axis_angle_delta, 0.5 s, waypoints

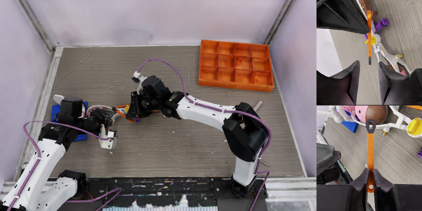R 262 115 139, 23 78 -58, 48 -61 -63, 8. L 238 179 166, 38 -70 -61, -62 30 -73, 29. Camera -162 -9 962, 49 1 -87, -1 -100 -2

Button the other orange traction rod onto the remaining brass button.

right position: -1.2 0.2 1.0; rotation: 0.81 0.23 0.55 1.9; gripper: 0.0
left position: 0.0 0.0 0.0; gripper: 3.0
